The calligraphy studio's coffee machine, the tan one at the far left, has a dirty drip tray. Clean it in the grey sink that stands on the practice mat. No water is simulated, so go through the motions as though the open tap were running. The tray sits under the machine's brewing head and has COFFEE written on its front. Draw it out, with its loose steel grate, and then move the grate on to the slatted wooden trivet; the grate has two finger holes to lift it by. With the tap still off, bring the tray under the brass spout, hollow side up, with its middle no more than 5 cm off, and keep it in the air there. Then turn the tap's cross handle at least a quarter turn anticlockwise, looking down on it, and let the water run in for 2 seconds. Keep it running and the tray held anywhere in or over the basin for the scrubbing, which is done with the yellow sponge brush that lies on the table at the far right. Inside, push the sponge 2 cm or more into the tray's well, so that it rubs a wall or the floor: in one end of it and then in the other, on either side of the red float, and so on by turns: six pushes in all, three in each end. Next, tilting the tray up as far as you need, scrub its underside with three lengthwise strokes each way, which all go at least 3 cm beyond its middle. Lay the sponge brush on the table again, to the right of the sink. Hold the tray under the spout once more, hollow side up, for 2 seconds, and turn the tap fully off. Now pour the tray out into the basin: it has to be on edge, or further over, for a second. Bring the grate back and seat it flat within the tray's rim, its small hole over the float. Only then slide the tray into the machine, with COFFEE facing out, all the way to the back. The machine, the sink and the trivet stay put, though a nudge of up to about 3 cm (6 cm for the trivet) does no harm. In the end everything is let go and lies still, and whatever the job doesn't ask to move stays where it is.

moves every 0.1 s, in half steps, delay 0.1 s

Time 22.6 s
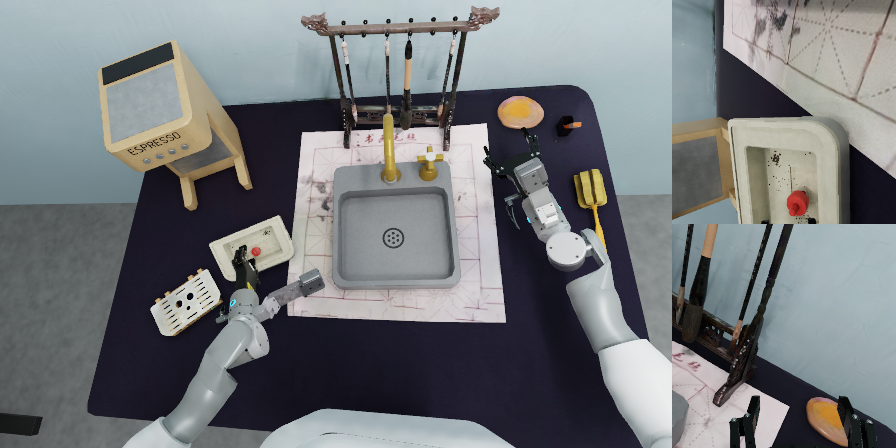C568 R564682362478508597590463524073e596660220 L415703310474555579519583448037e388649194

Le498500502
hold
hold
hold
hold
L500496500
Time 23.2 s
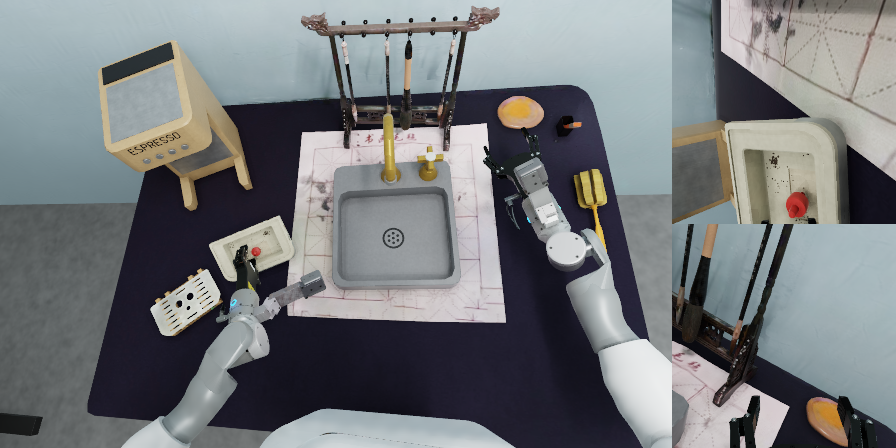C568 R564682362478508597590463524073e596660220 L415703310475555579517583447037e387648194

L500490500
L502484500
L500482502
L500482502e511506489
L500482500e515510484
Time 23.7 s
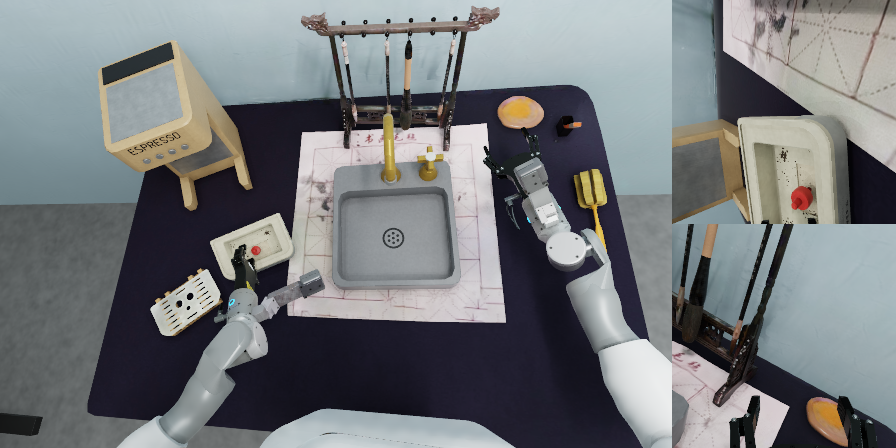C568 R564682362478508597590463524073e596660220 L414701310475555579516583447037e386648194

L509474489
L516464480500498500500
L529476471500496500500
L537498466500494498500e539524472
L537510468e552532461
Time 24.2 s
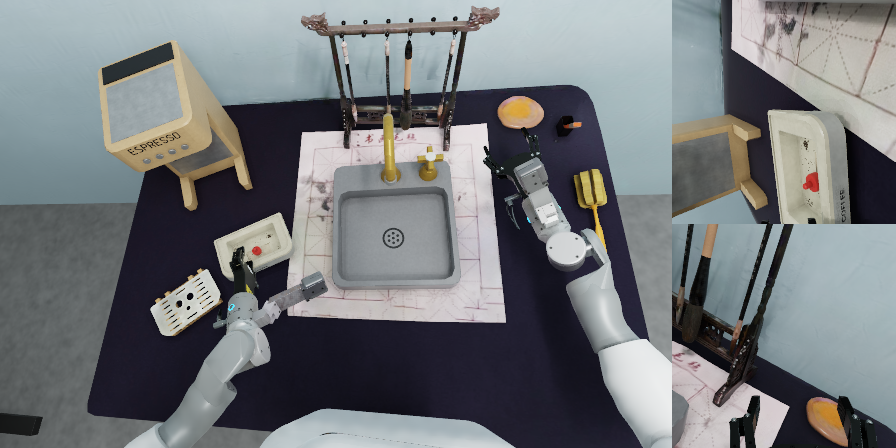C568 R564682362478508597590463524073e596660220 L417695306472555579517584448037e388648191

L524508479
L513514489
L507518493e539516472
L507522489500498500500e549518465
L501520490
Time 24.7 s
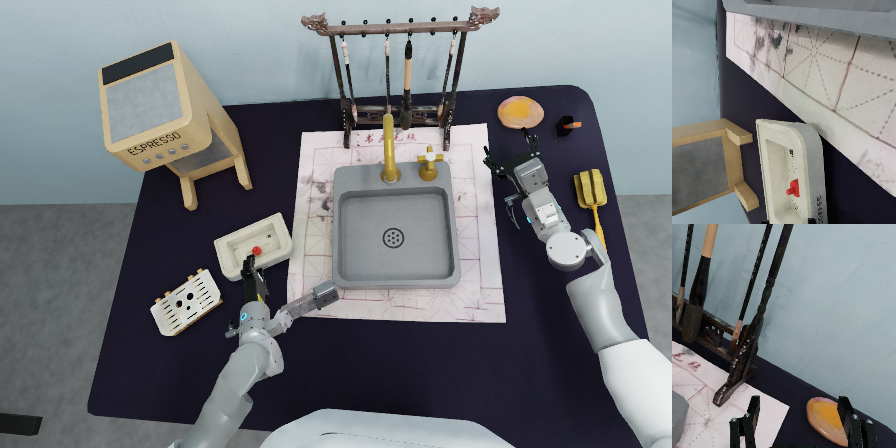C568 R564682362478508597590463524073e596660220 L422698302472555578518583448037e397652185

L503516494
L504514496
L505516493e536508476
L505516493e542510474
L499512494
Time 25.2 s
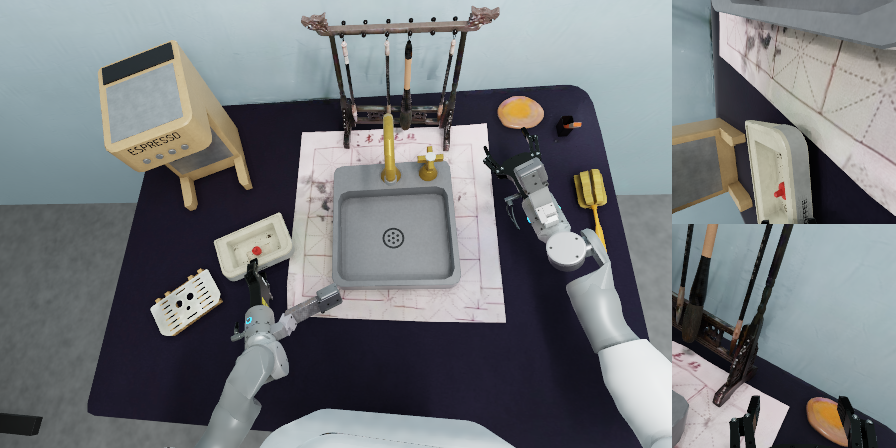C568 R564682362478508597590463524073e596660220 L422702301471555578518583448037e403654180

hold
hold
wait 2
L495512513500498500500
L492524521500496500500
L492524525
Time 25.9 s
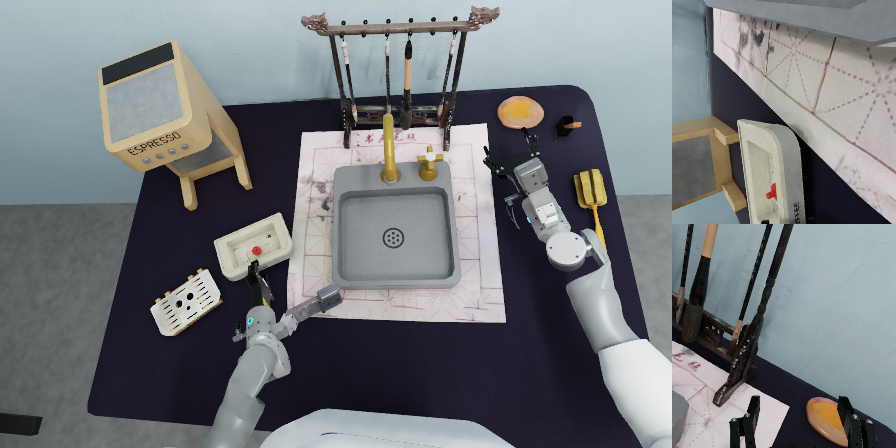C568 R564682362478508597590463524073e596660220 L422705302470556578519583448037e406656179

L494518523
L494512521e521516508
L494508517e521514504
L495502509513496505493
L498496504527498509493
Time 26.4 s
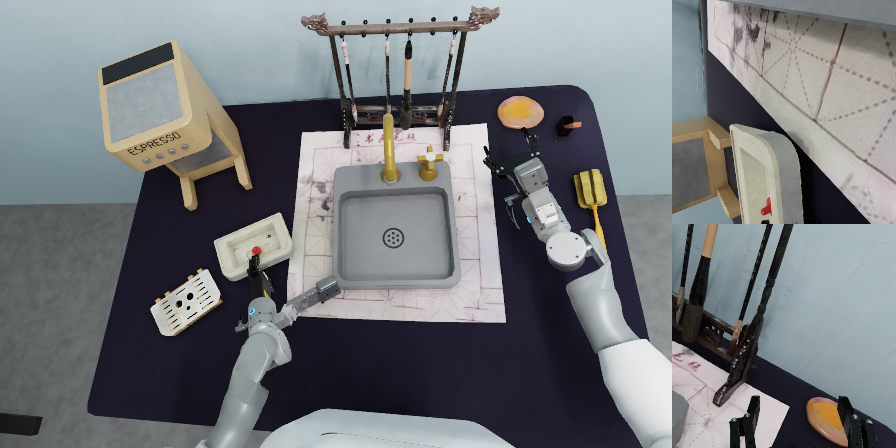C568 R564682362478508597590463524073e596660220 L420708307469553579519585450036e410659181

L504500498519500506490
L502500496504500502494
L499488506504500502500
L499482508
L499488506504500502474
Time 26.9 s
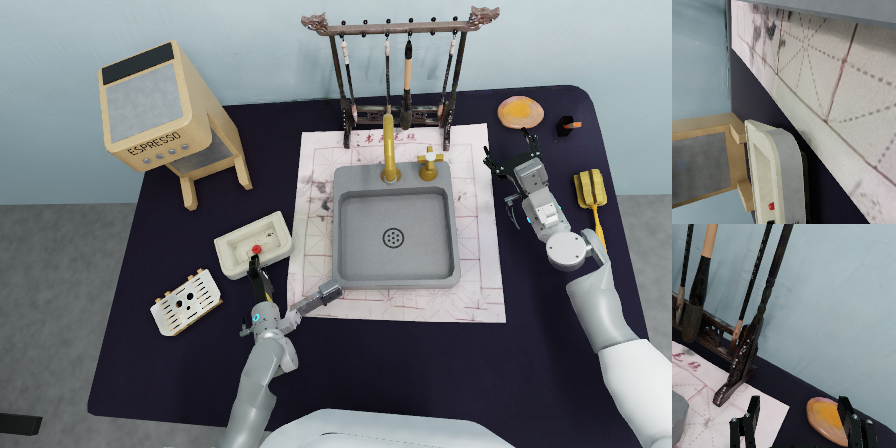C568 R564682362478508597590463524073e596660220 L420707307467543584516590460026e415659179

L498490504502500502474
L498496502502500500477
L500496502502500500477
L500496502500500500477
hold
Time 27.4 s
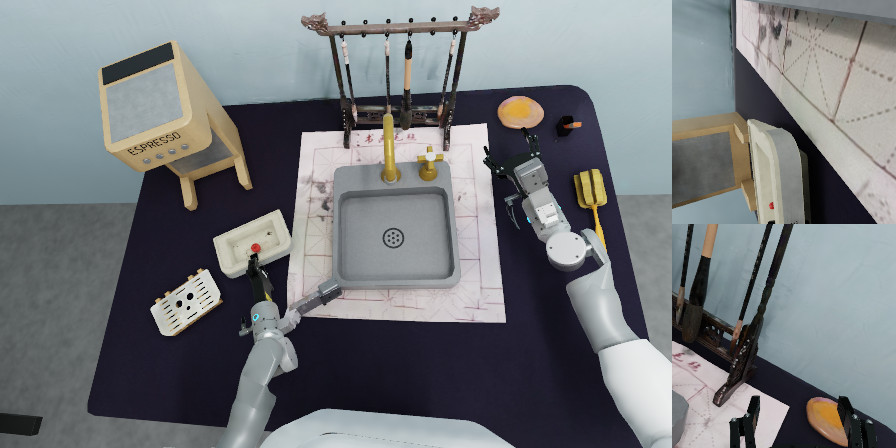C568 R564682362478508597590463524073e596660220 L419706307466542584516591461024e415659179

L502494504
L502496504
L500498502
hold
hold
R481488496490500503488 L504474500504502502490
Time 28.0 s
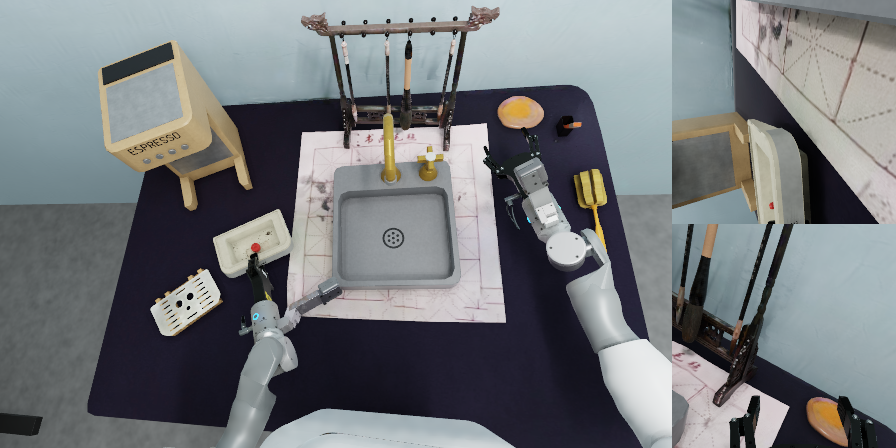C568 R564682362478508597590463524073e596660220 L420706308466542584515591461024e414659179

R465476491481502506488 L508448499508504503490
R459464490483502508480 L522436498513510505490
R465470491485502508487 L532436499515516505490
R471476493486500505492 L534444499513518505490
R463470494485500508487 L540460498506526501490
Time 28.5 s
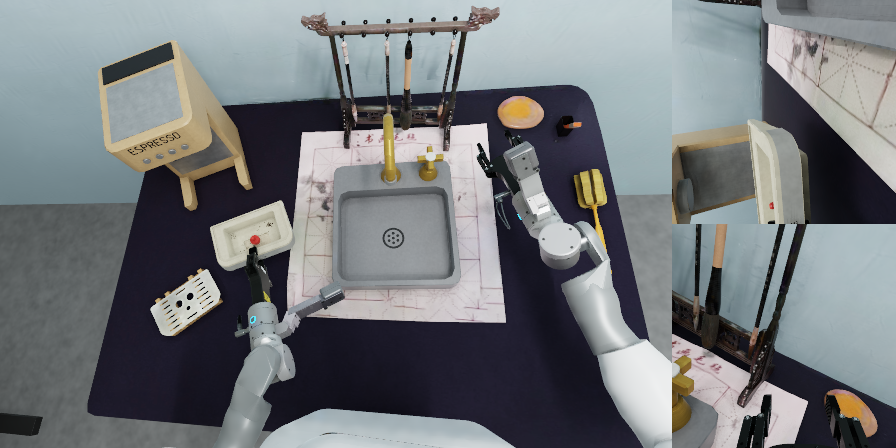C568 R557679360478522595592472527050e596660220 L424692308472533590510594469024e410656177

R457466492481502508488 L552472499502534500490
R451462491481502508480 L559478502502538502490
R449466489483500508486 L567482503500538502490
R455474489487498507491 L569488505500534500490
R459482490488498505500 L571490507500528500490
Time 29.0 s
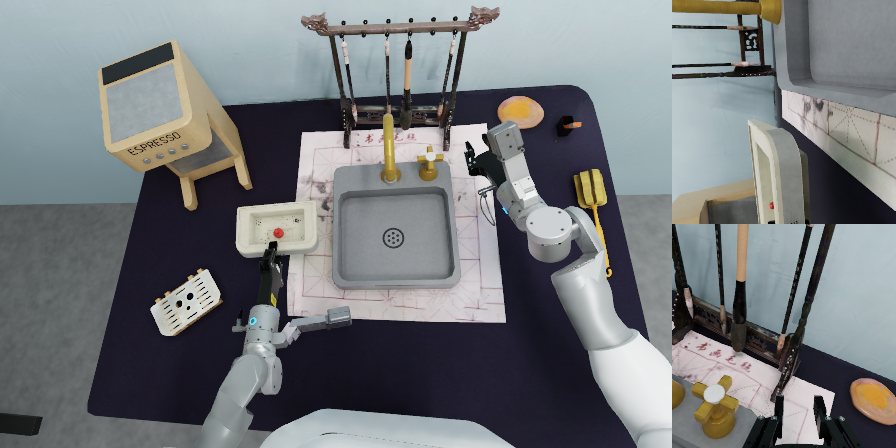C568 R546673357477538590593482531026e593661224 L439686309501531595500595469024e400650177

R465488489490498503500 L571494507500524500490
R463490488490498505500 L573494509500524500490
R462496486490496503500 L573496511500522500490
R460496486490496503500 L573498511502520500490
R473496493494498503500 L549500507500512500490
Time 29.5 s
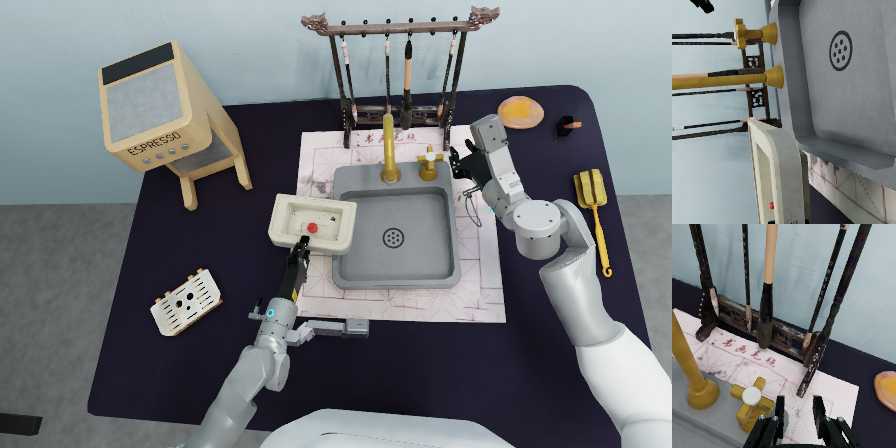C568 R538672354475546585593488534025e589662227 L457684311521531593493595470024e397653184

R473496491494498503500 L549502507500512500490
R469502487492496503500 L563502510500516500490
R460498484490496503500 L575502508500520500490
R475498490494498501500 L547500507500512500490
R471494491494496503500 L547500507500512498490
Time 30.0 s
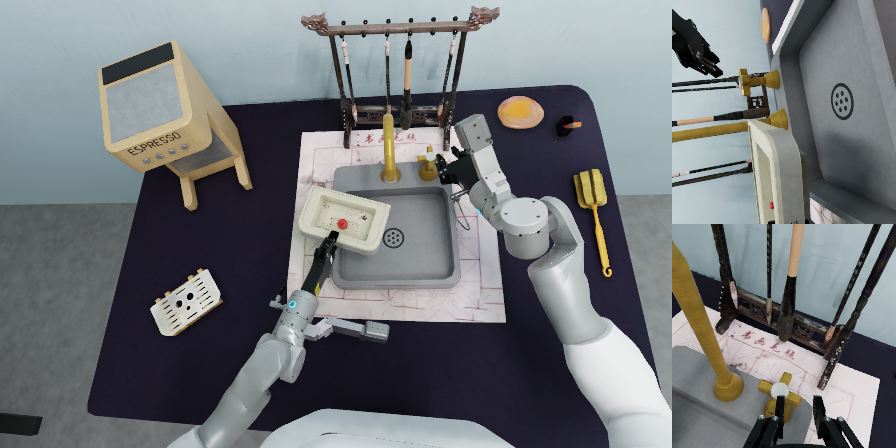C568 R531672351472552581593492537025e586663230 L472684313533531589489595471024e399658191

R469500487492496503500 L563502510500516498490
R462498486492496503500 L571500509500518500490
R473498491494498503500e499494514 L549498507500512500490
R477496492494498503500e504492516 L539498506500510500490
R483498494 L539502506500510500490
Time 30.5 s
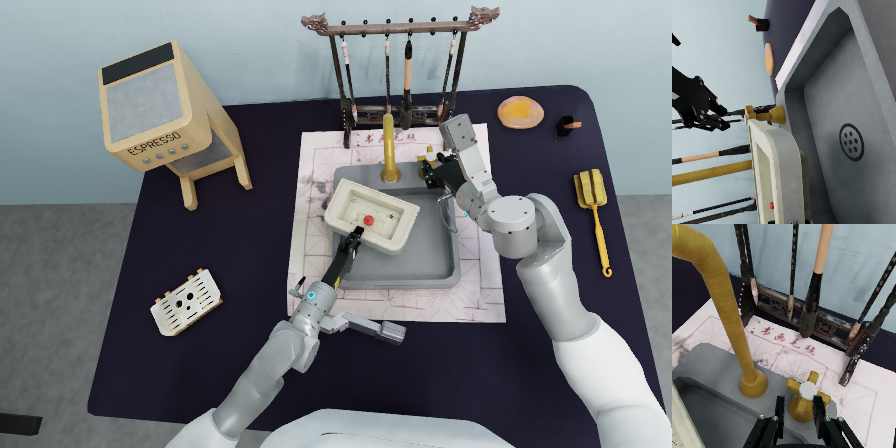C568 R524673348469556577592497539025e583664232 L485684314543531585486595473024e402662198

R483498494496498500500 L537502506500508500490
R481500494 L531502505500506500490
R488498497496498500500 L524500504500506498490e502506520
R489500495e511490513 L520502502e500504518
R490498497e517488512 L516502502500504500490
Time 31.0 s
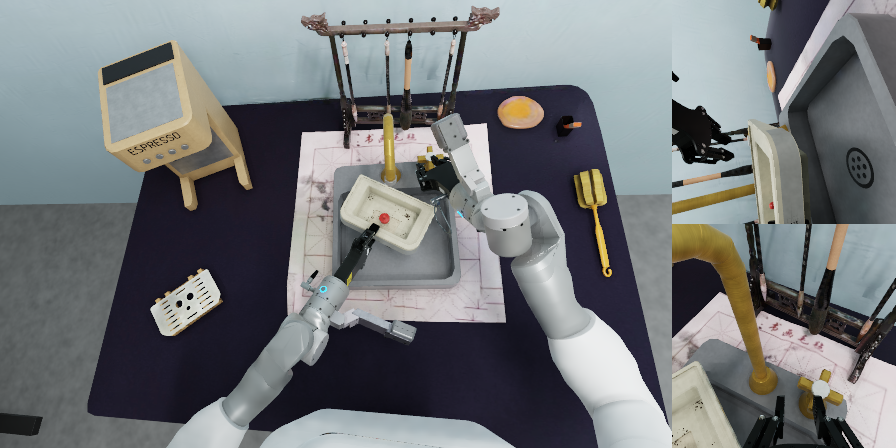C568 R521673346468559574591499541025e582663234 L493684315549530582484595474024e404665203

R496500498498500498500 L516502502500506500490
R494500499 L516502502
R492498497 L514502503500504500490
R494500499e515490509 L510502501
R496500498e519488508 L504502502
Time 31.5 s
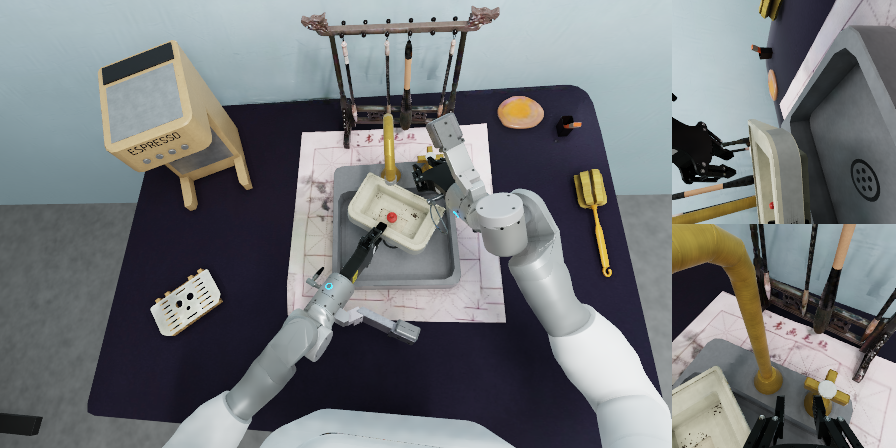C568 R519673346468560573591499541025e583662236 L496684316552530580483595475024e405666205

R504500502
hold
hold
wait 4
R502510520492498499475
R504522542485498495475
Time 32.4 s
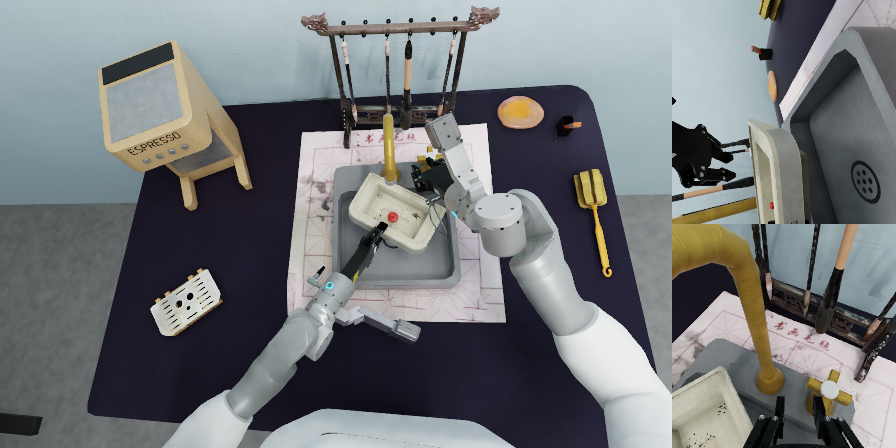C568 R519673346468561572591499541020e585660237 L497684316552530580483595475024e405666206

R501518534489500495486
R495516511e514482519
R494526499e526484503
R506534499
R504536500
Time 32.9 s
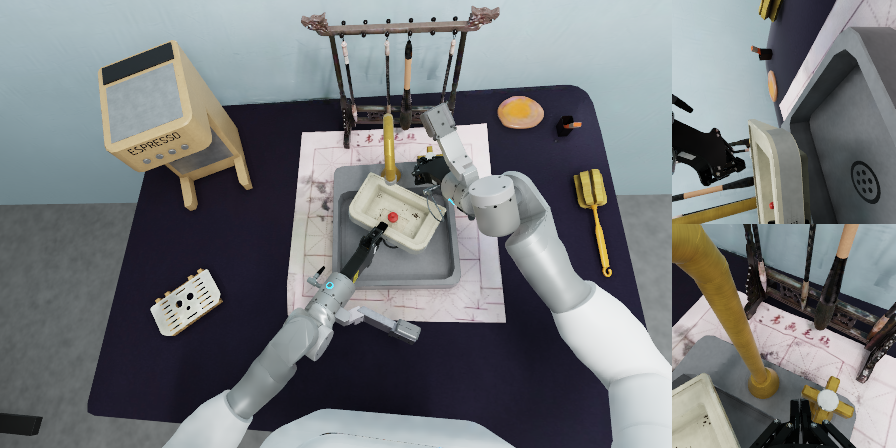C568 R519679351469565569591500541000e586657243 L497685316552530580483595475024e405666206

R500538498
R511528493
R521514486e531488489
R527504489e537482490
R532502495
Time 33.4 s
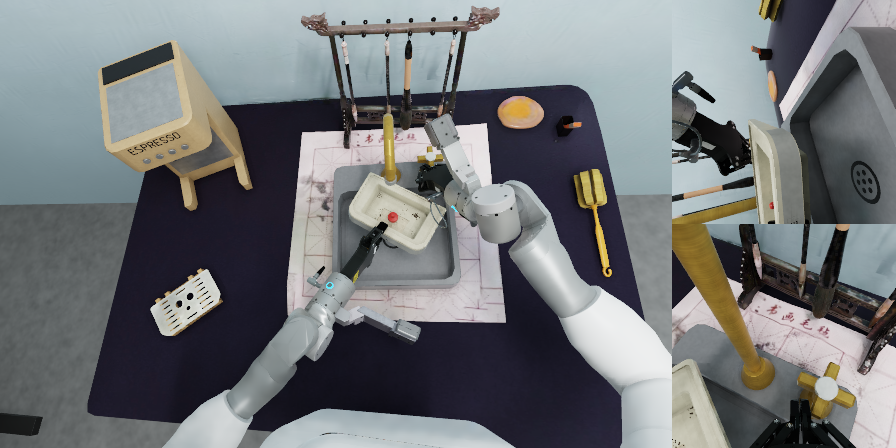C568 R521685349469566568591500542000e590655241 L497685316552530580483595475024e405666206

R534500501
R532500501
R531500507
R529500511
R523500510
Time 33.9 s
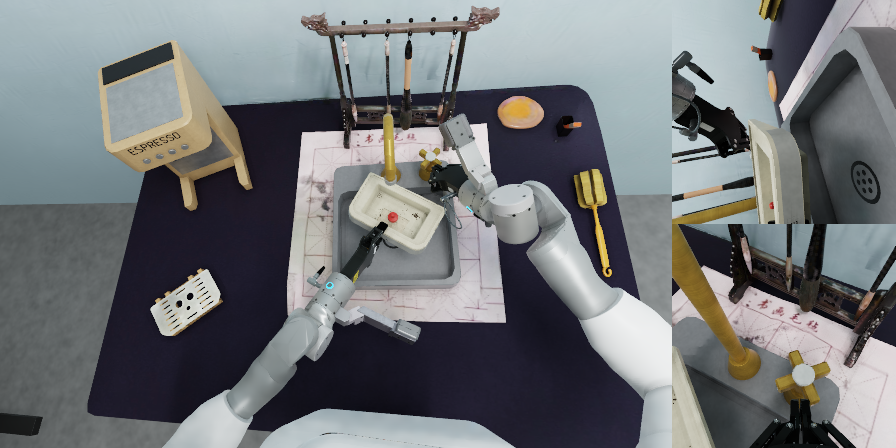C568 R527685349468566568591500542000e596652240 L497685316552530580483595475024e405666206

R518500514e513484507
R508498515e511484511
R508500515
R503502508
R501502508
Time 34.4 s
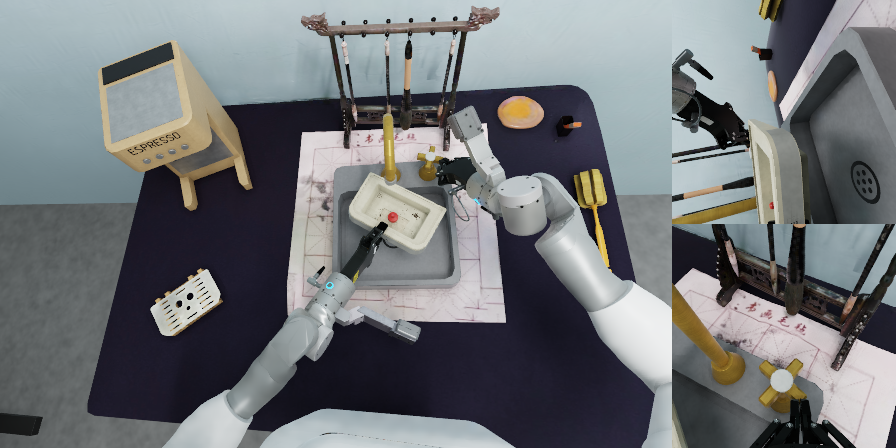C568 R531684353469566569591499541000e598650242 L497685316552530580483595475024e405666206

R499502512
R499502514
R497502510
R496502502
R496502498
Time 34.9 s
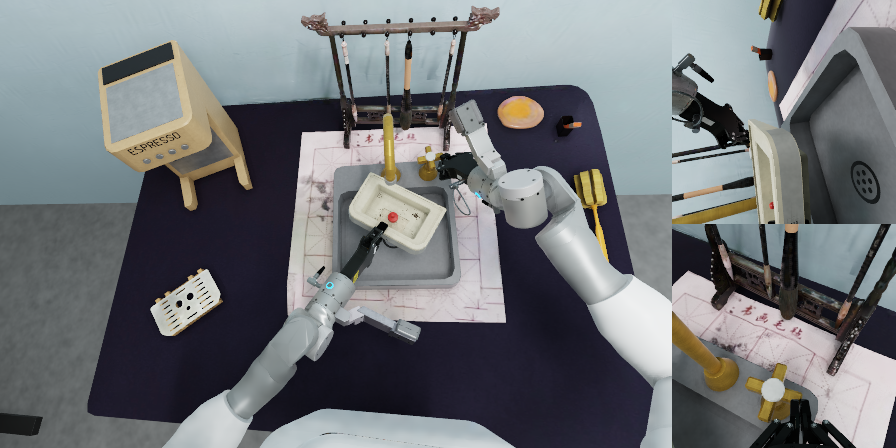C568 R532684356470566569591499541000e597649244 L497685316552530580483595475024e405666206

R496502498
R496502498
R496502498
R496502498
R496502498
R496502498
R496502498
R496502498
R496502498
R496502498
R496502498
R499480494
R501460488
R532462483505494491514
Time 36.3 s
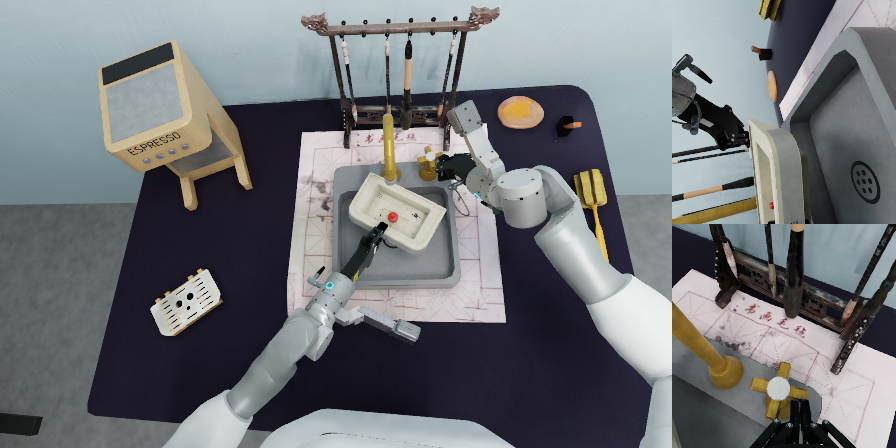C568 R531683354469567568591500542000e598648243 L497685316552530580483595475024e405666206

R564480475506488483509
R564494479504490481506
R564498479504490481500
R565502471506486479500
R572504473506488479500
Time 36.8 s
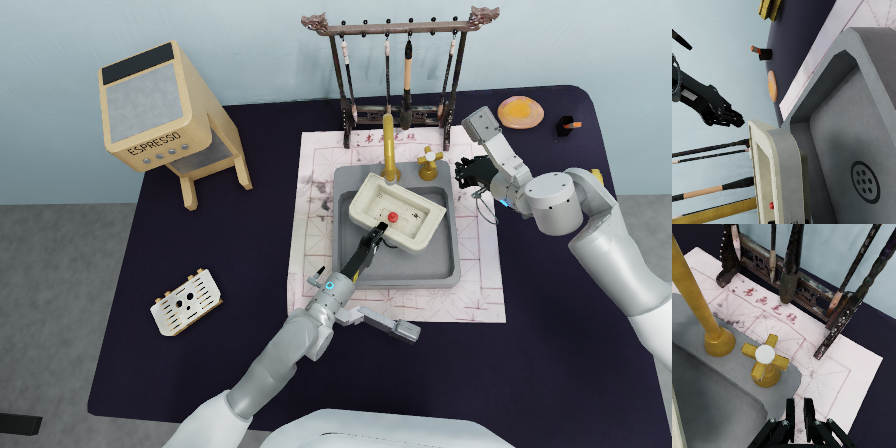C568 R541680348469568567585488552007e608641238 L497685316552530580483595475024e405666206

R570504473504488479508e551444469
R573504470504488478508e547440467
R572502475506488477506
R570504473506488479500
R571504469504486478500
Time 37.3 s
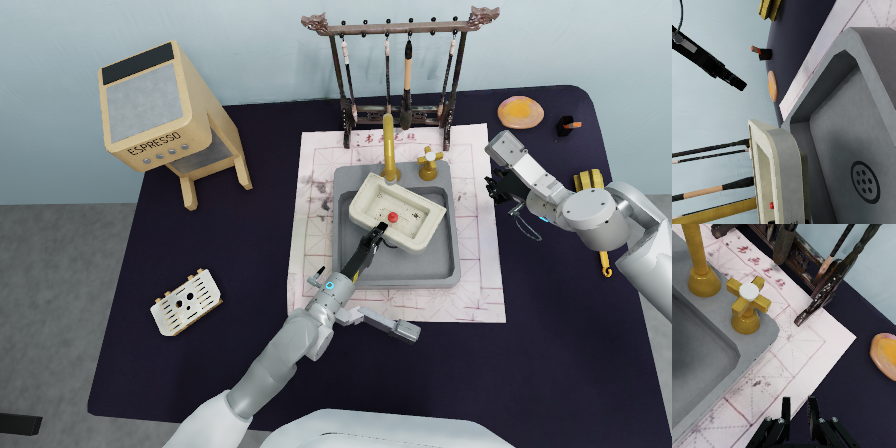C568 R556682340472570565574472561015e619629230 L497685316552530580483595475024e405666206

R569506471504488479500
R568502473504488479508
R571506469504486478508
R567504471504488479505
R569506469504488479500
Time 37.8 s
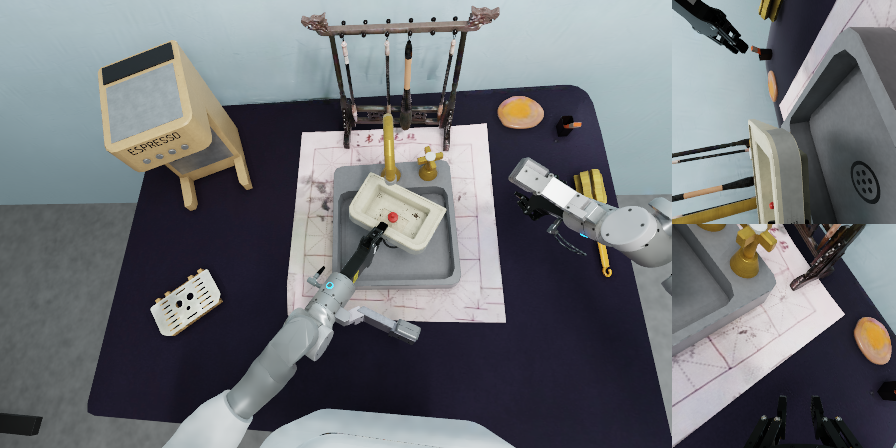C568 R571684333476573564560459569022e625618221 L497685316552530580483595475024e405666206

R569506467504486479500
R567506469504488479500
R567506469504488479508
R569508467504486478508
R567508469502488480505
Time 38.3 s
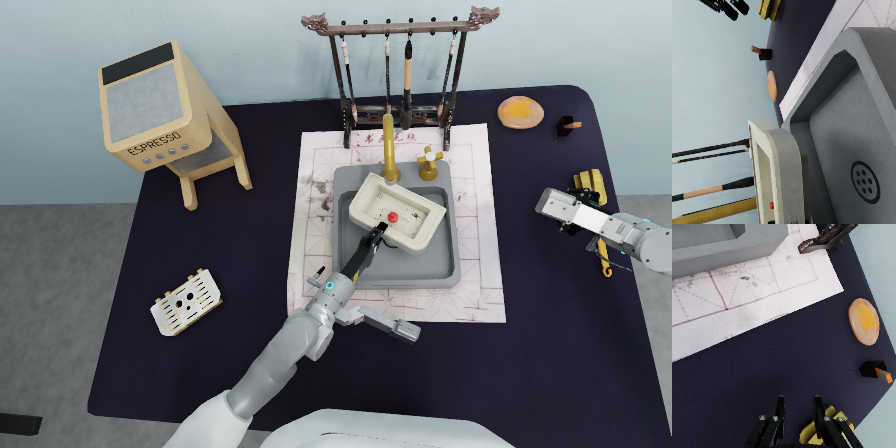C568 R586686325480574564542447574027e628608213 L497685316552530580483595475024e405666206

R567506469502488480500
R571506467504486479500
R567506469504488479500
R543502484510460459500
R516498496516428436500
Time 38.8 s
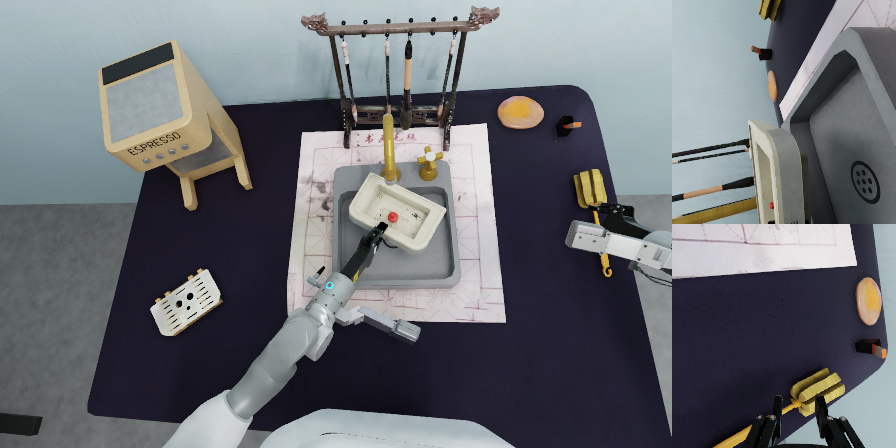C568 R600688318484575564518438577030e628600206 L497685316552530580483595475024e405666206

R506496499517418428500
R504494504519418430500
R502494504517418430500
R502494504517418430500
R499492506519418432500
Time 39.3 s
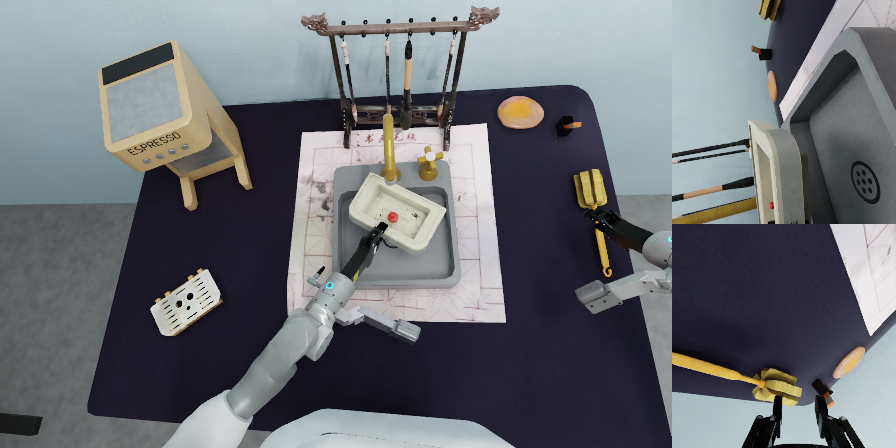C568 R601689317485576563427448545030e628599206 L497685316552530580483595475024e405666206

R498494504519416432500
R517512488505448453500
R538528476495482474500
R546534473492494481500
R530522481495498488500
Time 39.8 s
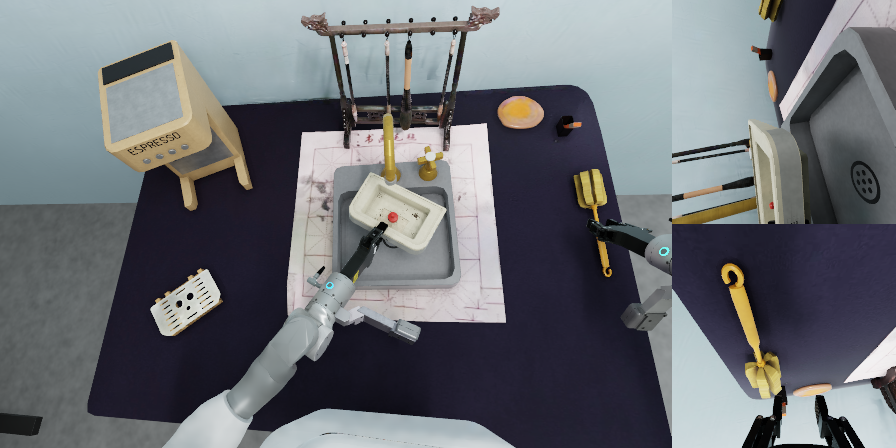C568 R606692314489578561401485501030e628599206 L497685316552530580483595475024e405666206

R525516485497498490500
R527516485497496490500
R527516485497498490500
R519512488497498492500
R515510490497498492500
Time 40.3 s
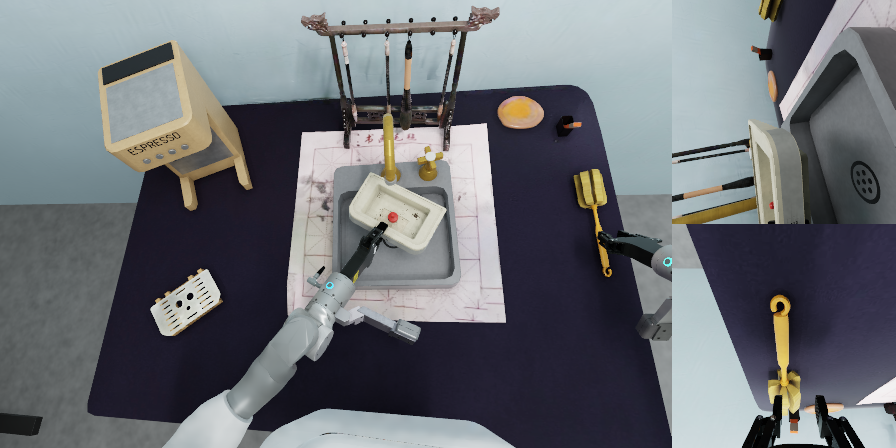C568 R612698310494581558400494499030e628599206 L497685316552530580483595475024e405666206

R515508492497498494500
R513506493
R510506495500498496500
R512506495499498494500
R512504495
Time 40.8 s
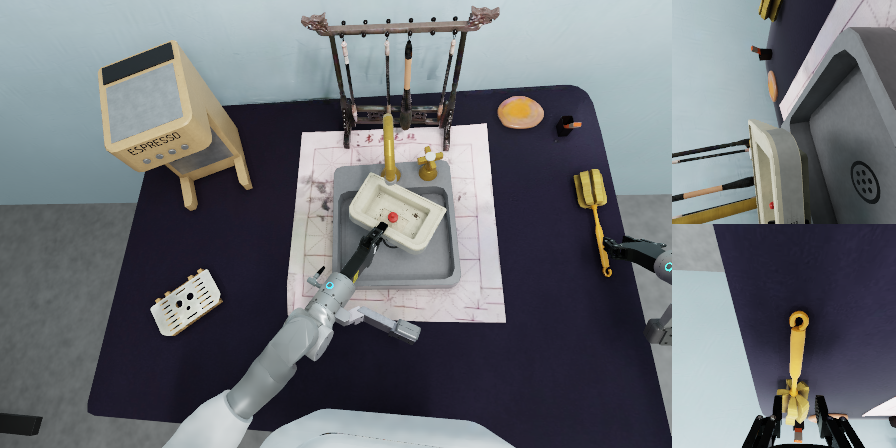C568 R615700308497583556400498498030e628599206 L497685316552530580483595475024e405666206

R506500497
hold
R500496502
R500496502
R500496502
R500496502
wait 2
R498518516
R494536525
R490542525498502500500
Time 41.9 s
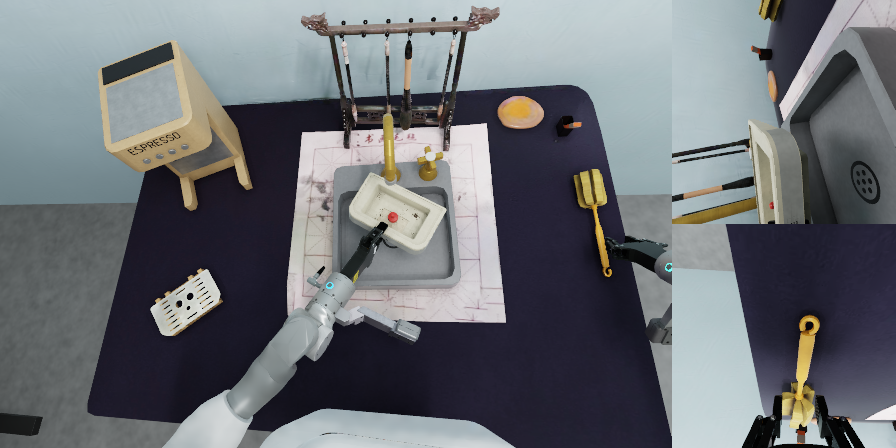C568 R616703309499582557400500497030e628601207 L497685316552530580483595475024e405666206

R492536521
R492526519
R494520517
R497514510
R499512508
